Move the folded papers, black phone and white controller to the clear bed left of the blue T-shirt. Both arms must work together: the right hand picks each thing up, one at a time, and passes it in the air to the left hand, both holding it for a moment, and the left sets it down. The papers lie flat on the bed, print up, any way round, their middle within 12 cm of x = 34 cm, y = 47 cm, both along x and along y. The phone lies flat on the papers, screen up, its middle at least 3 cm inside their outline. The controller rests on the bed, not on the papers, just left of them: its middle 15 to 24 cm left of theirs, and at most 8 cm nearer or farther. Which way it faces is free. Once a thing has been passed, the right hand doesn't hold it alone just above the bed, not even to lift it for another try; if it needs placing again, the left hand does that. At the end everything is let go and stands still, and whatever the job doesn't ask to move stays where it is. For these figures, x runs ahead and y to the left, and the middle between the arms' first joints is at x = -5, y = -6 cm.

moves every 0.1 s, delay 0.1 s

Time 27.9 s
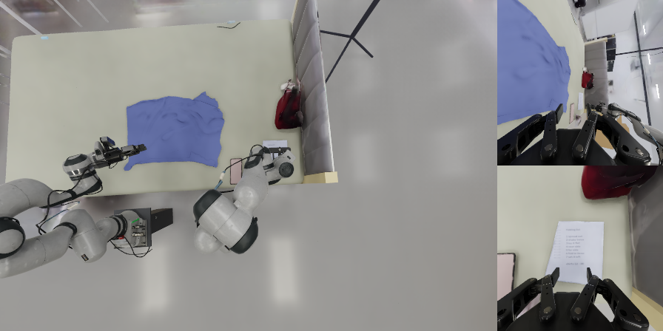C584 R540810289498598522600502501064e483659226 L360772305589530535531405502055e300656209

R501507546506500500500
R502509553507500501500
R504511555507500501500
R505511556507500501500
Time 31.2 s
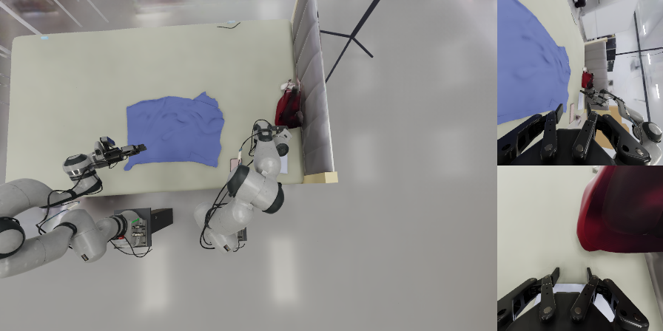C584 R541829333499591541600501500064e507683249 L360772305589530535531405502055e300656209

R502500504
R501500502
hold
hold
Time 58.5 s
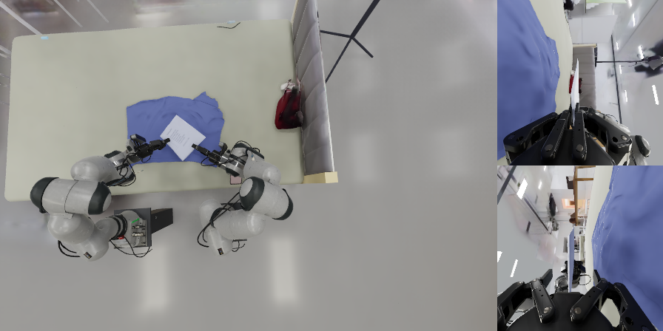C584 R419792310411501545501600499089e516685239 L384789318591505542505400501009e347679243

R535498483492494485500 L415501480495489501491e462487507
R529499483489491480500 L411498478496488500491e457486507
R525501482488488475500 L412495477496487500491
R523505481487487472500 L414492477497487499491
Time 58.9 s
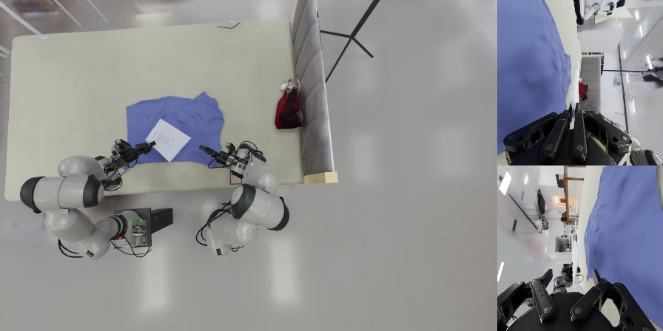C584 R429793308410512543510599493089e511676234 L362794315586513549510401508009e341678246

R524508481486487470500 L417491477497488499491
R526510481486488469500 L419491477497488498491
R527511481487488469500 L419494478497488498491e456496507
R527512482488488469500 L418497479497488499491e455500509
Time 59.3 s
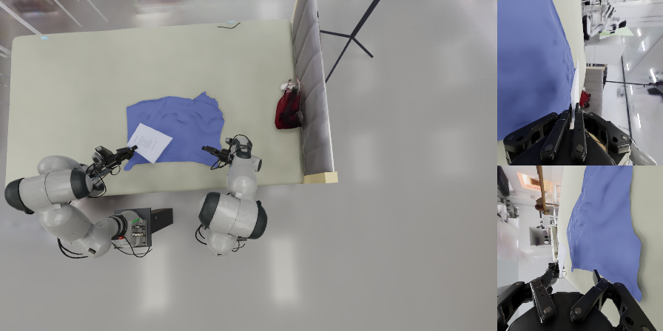C584 R437794304414543528539590482089e486662229 L331795309578519559511402516009e329676250

R527512483488488469500 L417499479496489499491
R527511485489488469500 L416499480496489499491
R527510487490489470500 L417500482496490499491
R527509490492489470500 L417502483495490498491e457514513
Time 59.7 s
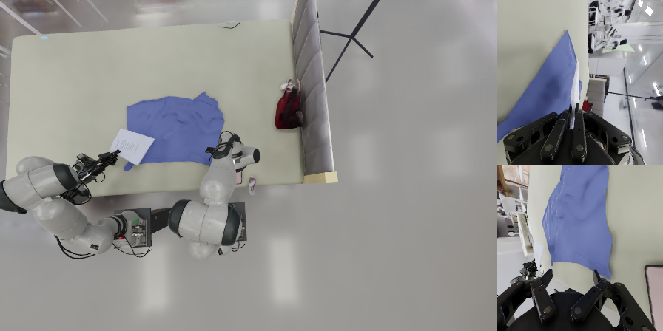C584 R444798300428569512566572479089e467657225 L305797303569524568510403523009e316677253

R527508491493488470500 L417504483494491498491e455516512
R528508492493488471500 L416503483494491497491
R527507493494488471500 L416502484494490496491
R527507494495488471500 L417503484494490496491
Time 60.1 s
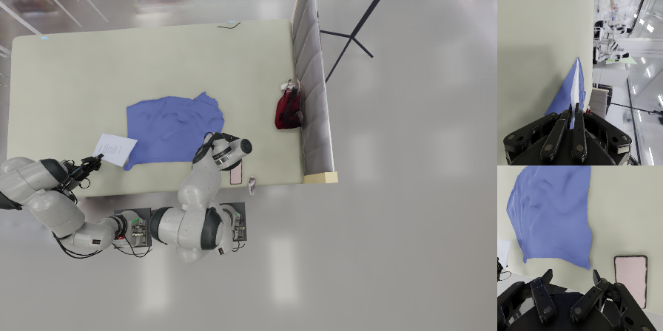C584 R452801296451587498586548482089e454656221 L278799297560529574509405530009e303681256

R527507495495488471500 L419505483494491496491e453520504
R528508494496488472500 L430509486495493496491e455522503
R529509493496488473500 L441512489496495496491
R535516490497490478500 L459519494498497496491
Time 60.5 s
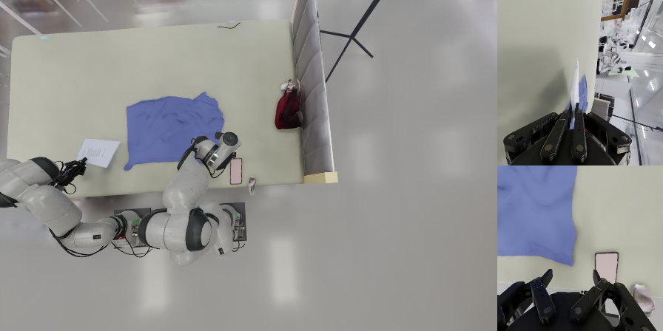C584 R459803294479597489598520491089e445657219 L253802292551534579506407536009e291687257

R541522489498492483500 L475525498499500495491
R545529487499494490500 L486529500500501495491
R545533488499497497500 L489530502501501495491
R532529493 L490523503501500496491e478526505
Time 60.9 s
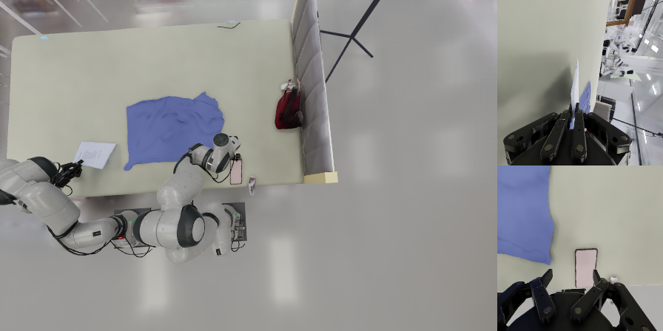C584 R472809289502599485600498498089e441659222 L244809290551536578505408539009e282693259

R518523500502499506500 L491516503502500497491e482519502
R504512509504499507500 L493506503503499498491
R496503514505497506500 L495501502503499498491
R492498516505496505500 L497499502503499499491
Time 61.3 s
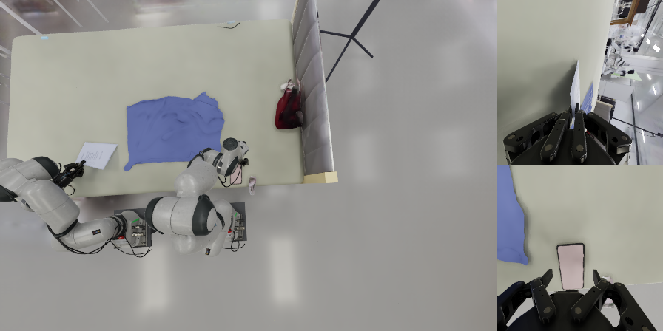C584 R481817284501598482600498495089e449659230 L242815291552536577504408540009e278699260

R491496516504495504500 L498498501503499499491
R492496515504495504500 L499498501503499498491
R493496515504496504500 L499498501503499498491
R495496513504497504500 L500497501502499499491
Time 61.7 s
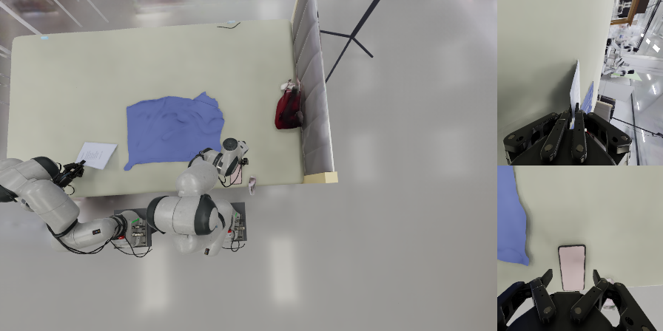C584 R480817285501599483600498497089e451659230 L242815291552535577503408540009e278699260

R496496510503498504500 L500497501
R498497507501499503500 L500497501
R498498503 L501497501
L501498501
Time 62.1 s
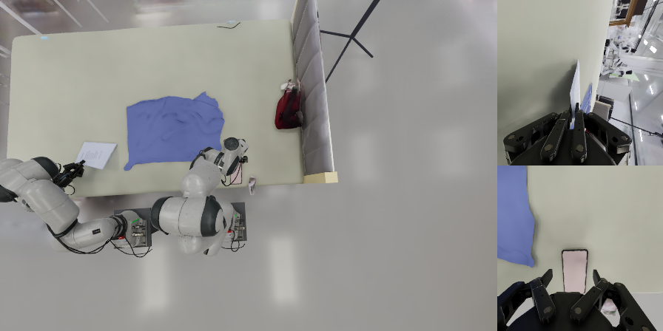C584 R479816288498599487600502499089e454658229 L242815291552534578502408538009e277700260

R500500498
R501501497
R501501497
R501501497
R502501497
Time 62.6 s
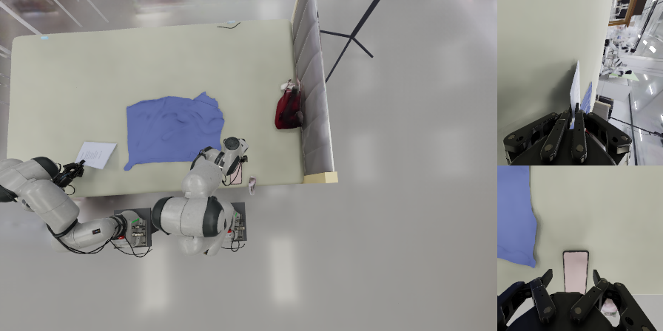C584 R479816289497599487600503500089e455658229 L242815291552534578502408538009e277700260

R502501498
R502500499
R502500500
hold
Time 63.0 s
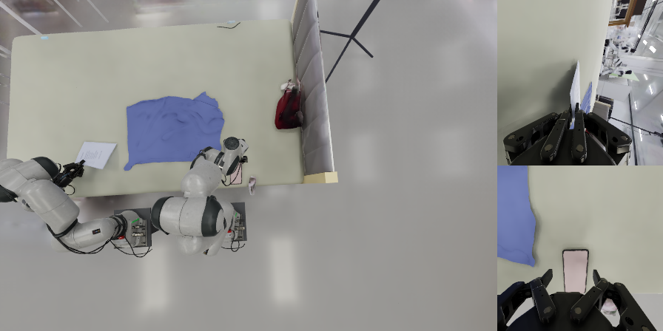C584 R479816288498599486600502500089e454658230 L242815291552534578502408538009e277700260

hold
hold
hold
hold
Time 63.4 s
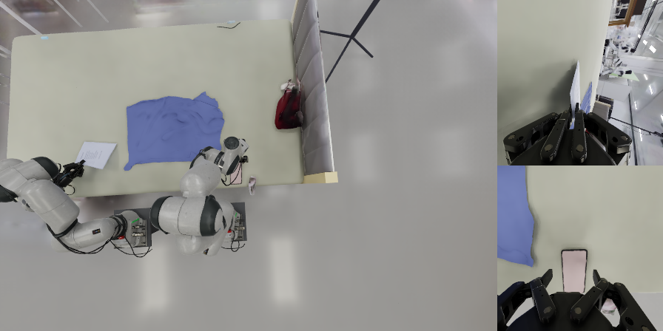C584 R480816288498599485600502500089e454659230 L242815291552534578503408538009e277700260

hold
hold
hold
hold
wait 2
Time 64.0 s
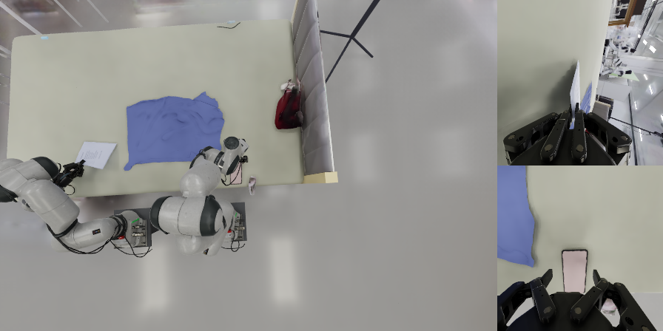C584 R479816288498599486600502500089e454659230 L242815291552534578502408538009e277700260

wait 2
R500505498 L500503500499500502536
R500510497 L500505500498501504536
R501521494 L500509501495502508535
R507529492501500498500 L500512501492502512526
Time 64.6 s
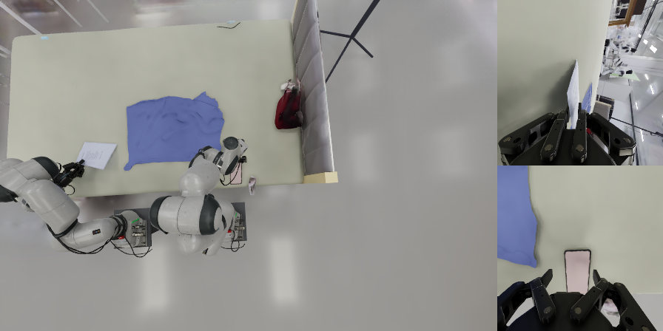C584 R477818288496599485600504498089e452659231 L242815291552535578504408539024e278699260

R512529494501499497500 L501513502491503514517
R515527495501498496500 L502513502490503515508
R515521498501497496500 L502514502490503516500
R513517502502497497500 L501514501490502516500
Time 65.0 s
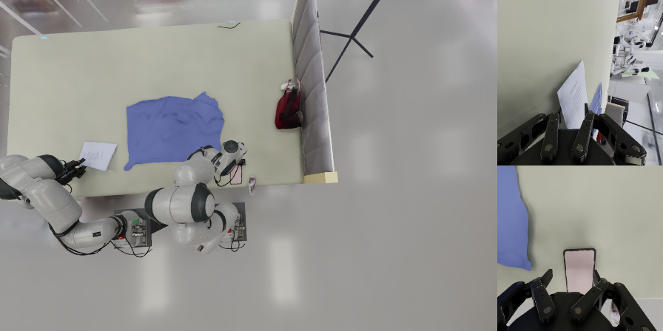C584 R476825284496599485600504496089e446663238 L242819292548549573517413547046e286697262

R512513505502498498500 L500513498491502515500
R512511506502498498500 L498511495492502513500e522488500
R512507507503498498500 L492507487495501510500e507492497
R512504508503498498500 L486503480498501506500
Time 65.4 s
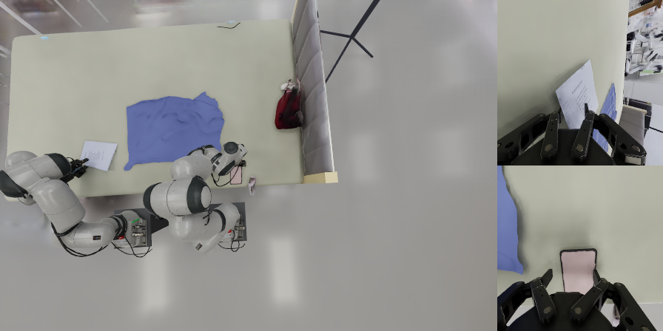C584 R476829283496599484600503496089e443666243 L242823292543561566529421554046e294694264

R511502508503498499500 L483495477498501504500
R510501507503498499500 L483489475497502504500
R510501507503497499500 L487475480493506506500
R510501506503497499500 L492463486490508507500
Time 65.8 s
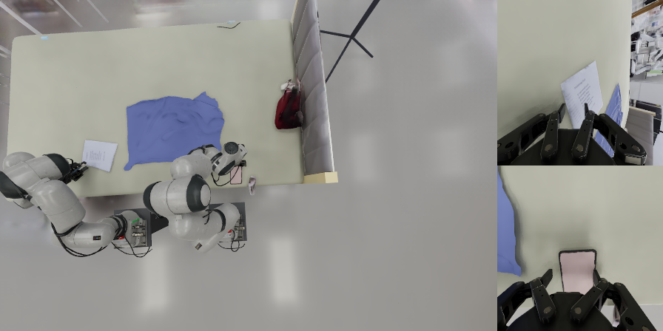C584 R477830283497599484600503496089e443667244 L238822285539566564534425557046e295692263

R510501506502497498500 L497467494491507506500
R510501506502497498500 L500463499490507506500e528464478
R510501506502497498500 L502464498489506506500e528465476
R510501506502497498500 L500468497490505505500
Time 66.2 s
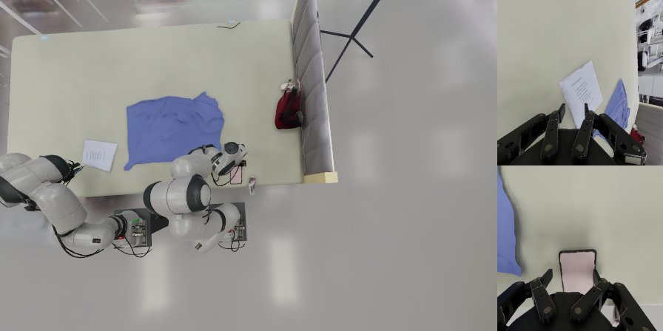C584 R477830283496599484600503496089e443667244 L236813283538573557543432559046e301687260

R510501506502497498500 L499468498491504505500
R510501506502497498500 L499472497492504505500
R510501506502497498500 L498475496492504505500
R510501506502497498500 L498478497493503504500
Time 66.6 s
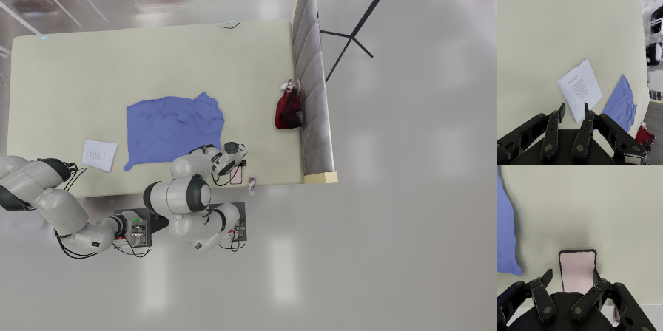C584 R477830283496599484600503496089e443667244 L236803282536580547551441562046e310679255

R510501506502497498500 L497482498493503503500
R510501506502497498500 L497487499495502502500
R510501506502497498500 L496488500495502502500e505491490
R510501506502497498500 L496488500495502502500e505491490
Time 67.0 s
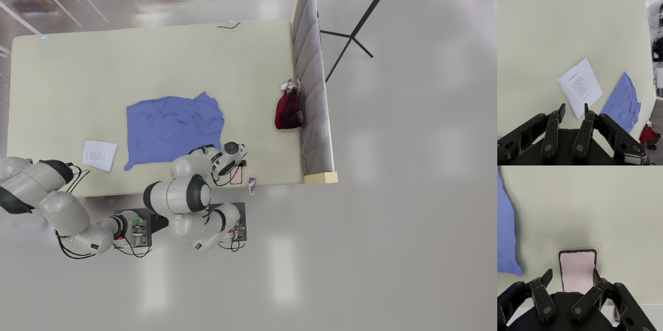C584 R477830283496599484600503496089e443667244 L237799281535583543554445563046e314677253

R510501506502497498500 L496486501495502503500
R510501506502497498500 L495485502496502503500
R510501506502497498500 L495486502496501503500
R510501506502497498500 L496490502497501502500
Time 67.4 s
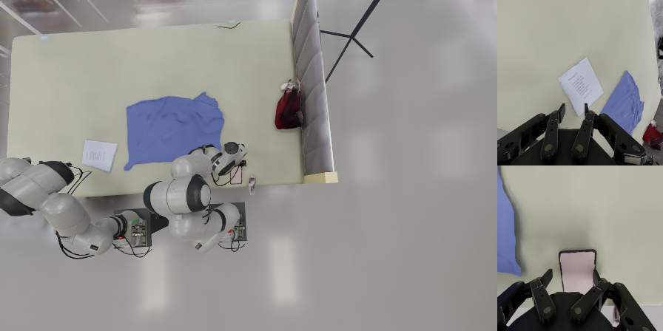C584 R477830283496599484600503496089e443667244 L236796280534585540557448564046e316676251

R510501506502497498500 L496492501497501501500
R510501506502497498500 L496494501
R510501506502497498500 L496495502
R510501506502497498500 L495495502
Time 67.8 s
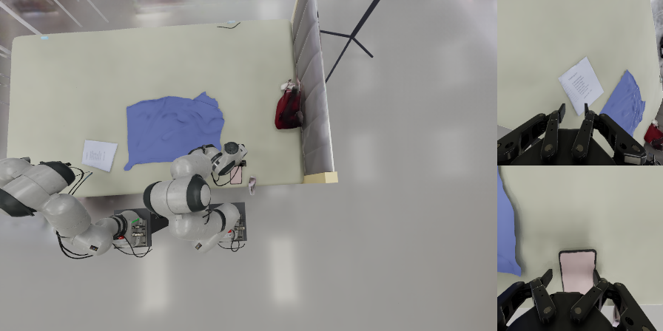C584 R477830283496599484600503496089e443667244 L237795280533586539557449564046e317676251

R510501506502497498500 L495494502
R510501506502497498500 L495494503
R510501506502497498500 L496495504
R510501506502497498500 L498497504
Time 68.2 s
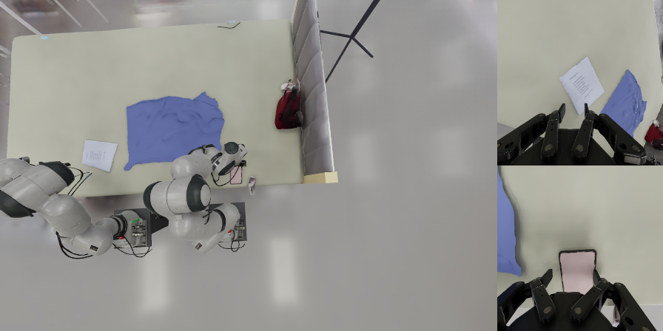C584 R477830283496599484600503496089e443667244 L236794280533587537558450565046e317675250

R510501506502497498500 L499499502
R510501506502497498500
R510501506502497498500
R510501506502497498500
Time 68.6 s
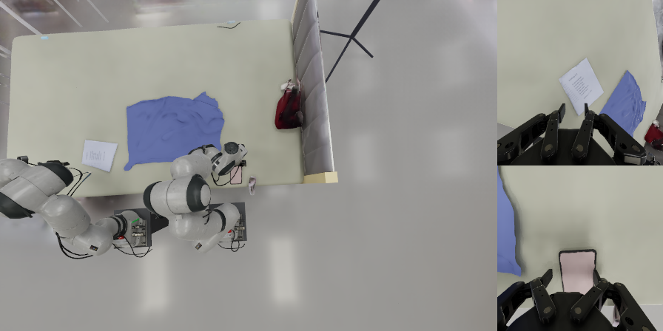C584 R477830283496599484600503496089e443667244 L235793281533587537558450565046e317674250

R510499506502497498500
R510498506502497498500
R510494506502497498500
R510491506502497498500
R509489506502497499500
R507489505502498499500
R503491504
R501492503
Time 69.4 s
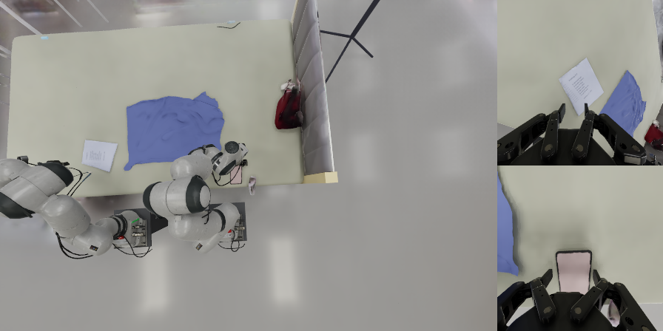C584 R479829284499599484600501498089e443667243 L235793281533587537558450565046e317674250

R500493502
R500494501
R500494501
R500495500
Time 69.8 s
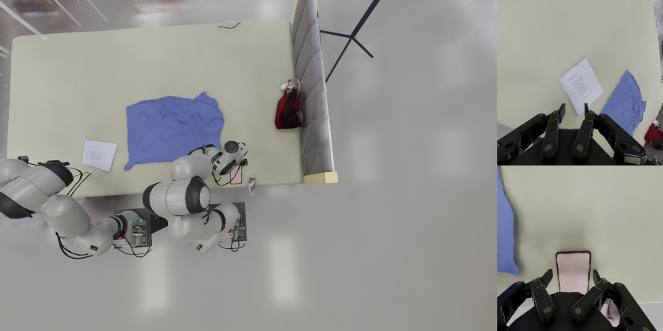C584 R479828285499599485600501498089e443666243 L235794281533587537558450565046e317674250

R499496500
R499498499
hold
hold
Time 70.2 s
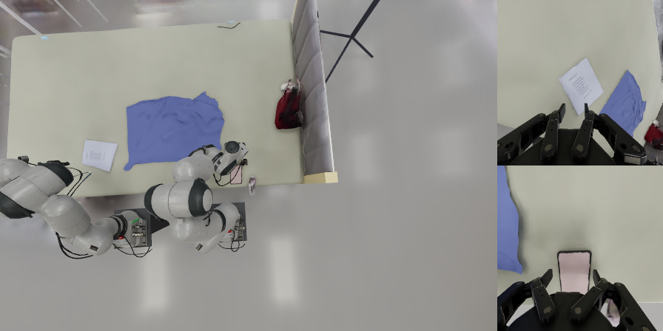C584 R479827285497599485600502498089e445665241 L236794281533587537558450565046e317675250

R502501500
R503501501
R503501501
R503501501
R502501501
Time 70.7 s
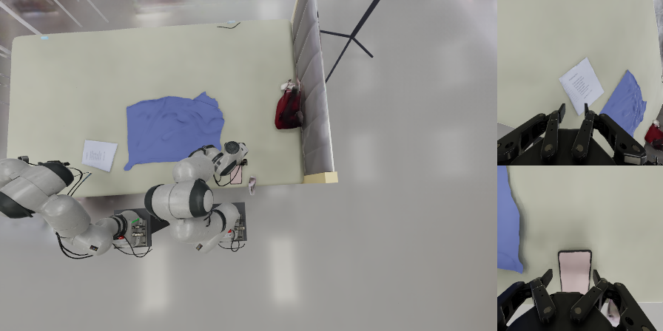C584 R479827285497599486600502498089e445665241 L236794281533587537558451565046e317675250

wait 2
R502502500
R502503500
R503505500
R503506500
R503507501
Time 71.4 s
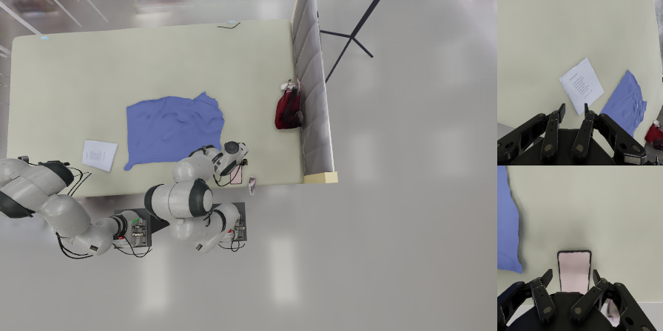C584 R479827285498599486600502499089e445665241 L235794280533587537558451565046e317675250

R504508501
R504508502
R504508503
R504507505
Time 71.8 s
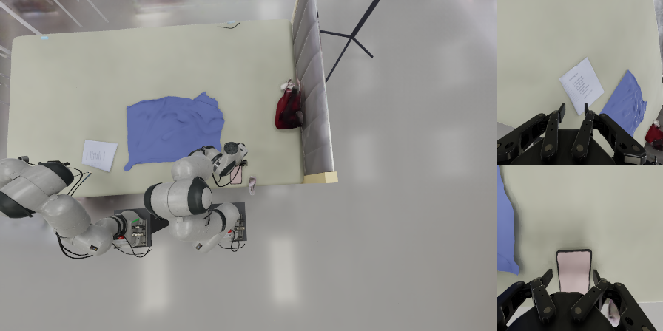C584 R479829284499599485600500498089e444666242 L235794280533587537558451565046e317675250

R503506506
R503504506
R503503506
R503502506
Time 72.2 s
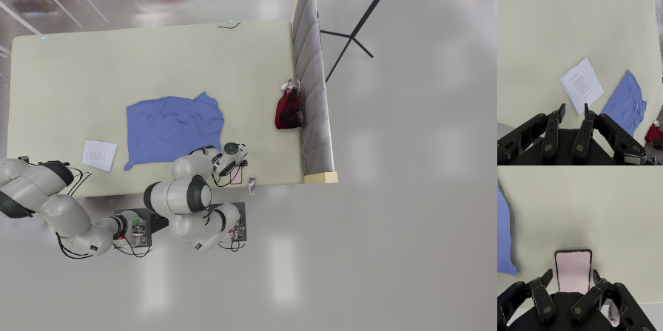C584 R479830283499599485600500498089e443667244 L235794280533587537558451565046e317675250

R502502506
R502502505
R502502503
hold
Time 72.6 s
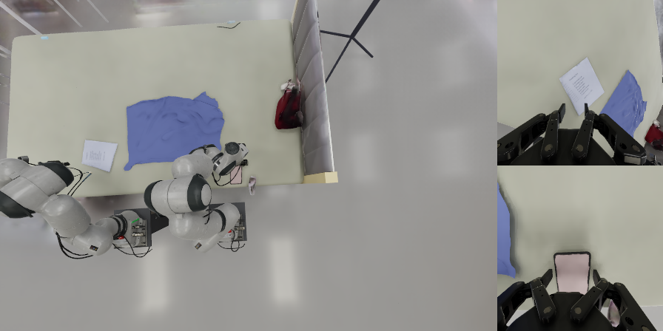C584 R480830285499599486600501498089e443667245 L235794280533587537558451565046e317675250

hold
R498500499
R497500499
R498499499
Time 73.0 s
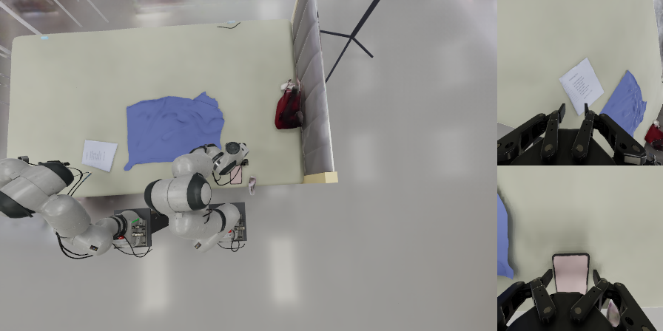C584 R480831285499599486600501498089e443668245 L235794281533587537558451565046e317675250

R498499499
R498499499
R498499500
hold
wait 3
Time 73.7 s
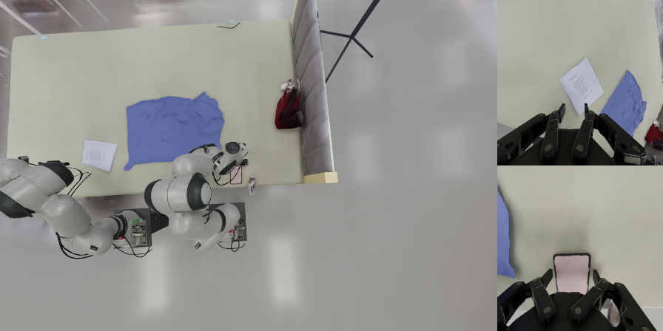C584 R480831285498599486600502498089e443668245 L235794281533587537558451565046e317675250

hold
R500499500500500500460 L508498504500502502540
R499499500500500500460 L515497508499505503540
R499499500500500500460 L535493519497511508540
R499500499500500500460 L552490526496517512532
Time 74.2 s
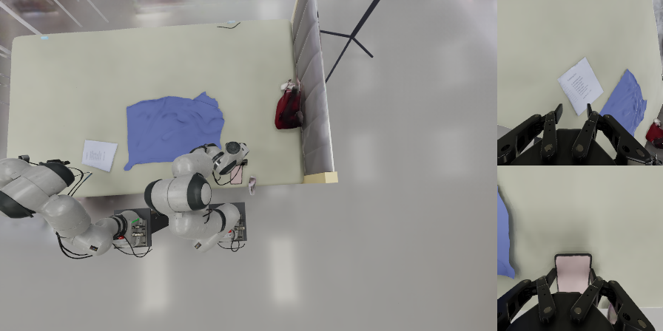C584 R480831285498599486600502498077e443668245 L237793283533587536560451563062e320675249

R499500499500500500460 L568488531495521517523e584498469
R500500499500500500460 L575488531494524519514e592504462
R500496499 L576488529495524521505
R500491499 L574487527495523521500
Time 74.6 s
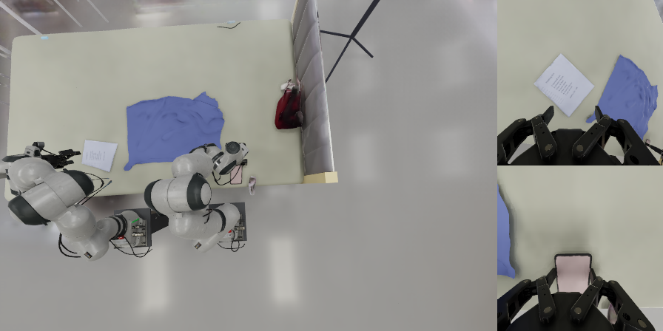C584 R480831285498599486600502498077e443668245 L253790294529591530576459550090e336674244

R498476499 L569486525497522521500
R494462498 L566485526499522521500e570521448
R479449500501504502490 L563486522502525518500e553515448
R463444501501508504490 L561487518504528515500
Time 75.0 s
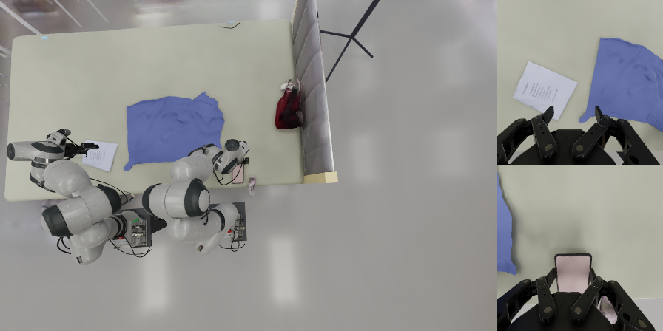C584 R483824287503599485600497499077e443665239 L280787306517596520595478524090e360679230

R438454507498519506490e502481442 L558490512506532511500
R421462513495527506490e487491459 L556492509507536507500
R409469524493535503490e481498477 L555493507508538505500e502488463
R406474536493538501490 L556493508508539503500e495484467
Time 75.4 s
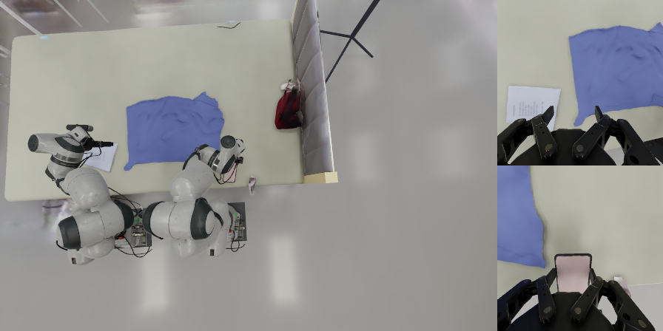C584 R469812289494598484598504483077e447659226 L300785312513597519599489490090e370681218

R413481538493539500490 L560494509508539501500
R422486536493540501490 L563494510508540499500
R428490536492540502490 L565493512508540497500
R431492537492540502490 L565494514508540496500
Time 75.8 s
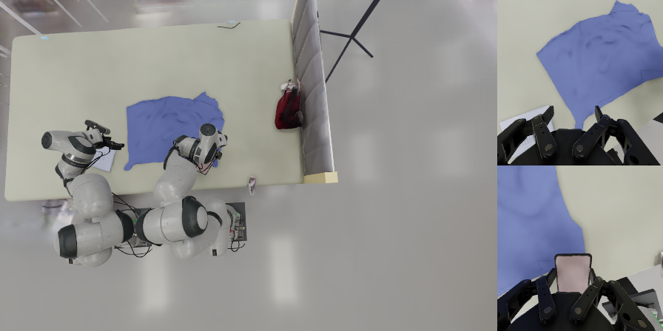C584 R439806299483597482584505447077e441660225 L317784315518597519587494450090e370679210

R431493539492540502490 L567494515508541495500e469472494
R429495539493540502490 L567494515508541495500e466471500
R428496540494539503490 L568494515507541494500
R427497540494539503490 L568493514506541494500
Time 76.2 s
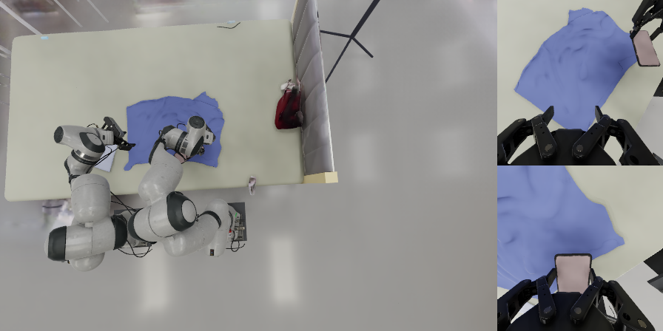C584 R415802310470594486556505417077e432664226 L336783319527595516559497419090e367675208

R429498540494538504490e456526504 L565493513505540493500
R431498540495538504490e458526503 L561492513504539493500
R447500534496530503490 L546492511503531494500e467482522
R460502527497523501490 L535492507502524495500e471485518
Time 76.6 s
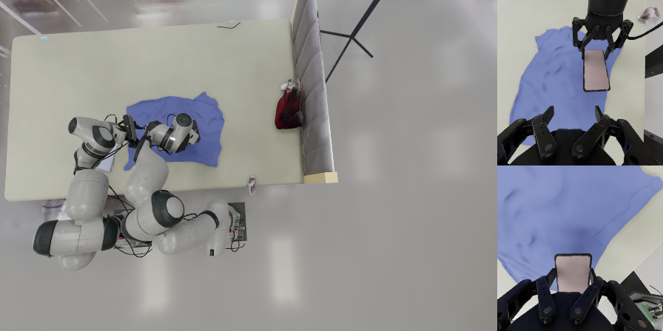C584 R392799320461592494522503402077e422668226 L355784323536593509523500403090e361671212

R479504519498515500490 L520492502500515496500
R491504513499510500490 L510493499499509497500
R499504510500506500490 L504495496499505498500
R501503508500504500490 L501497495498503498500
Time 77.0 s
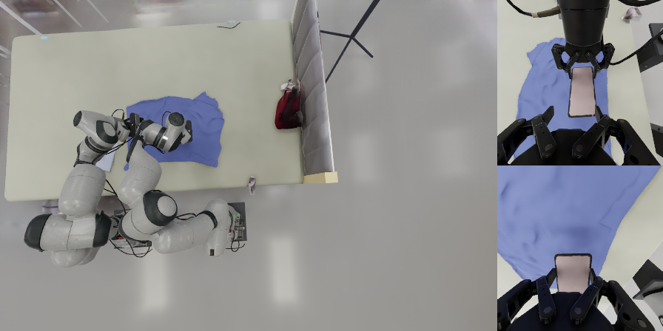C584 R384799323459591498509501400077e417672226 L362782325540592505509502400090e357670215

R501502507500504500490 L501498494498503499500
R501502507500504500490 L501499494498502499500
R502502507 L501498494
R502502506 L501498496
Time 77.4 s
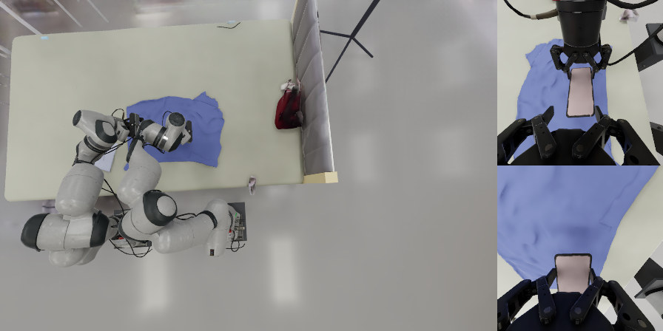C584 R384799324459591498506501400077e416672226 L362782325540591504507501400090e355669216

R501502505 L500499497
R500502503 L500500498
L499501498
L499501499
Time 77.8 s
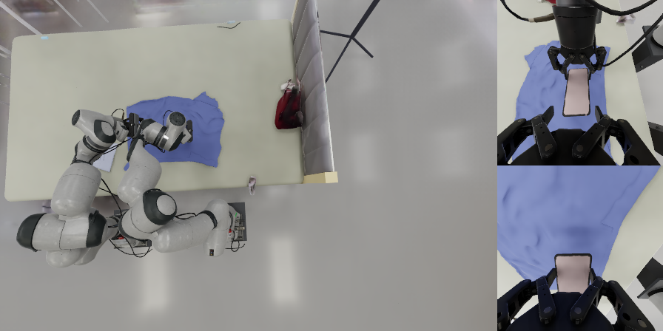C584 R385800325459591499505501400077e416673227 L362781324542591503506501400090e354668216

L499502499
L499502499
L499502499
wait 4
L501504501
L503507501
L506515501501500501500
L508521502
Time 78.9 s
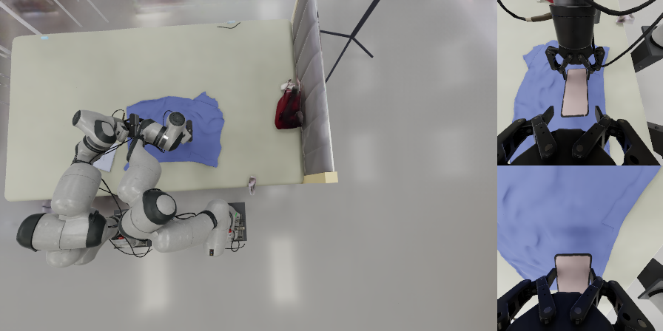C584 R385800325459591499505501400077e416673227 L363782323542591502505500400090e354668216

L505518504
L504519506503499501500
L503518507504500501500
L502515508504500501500
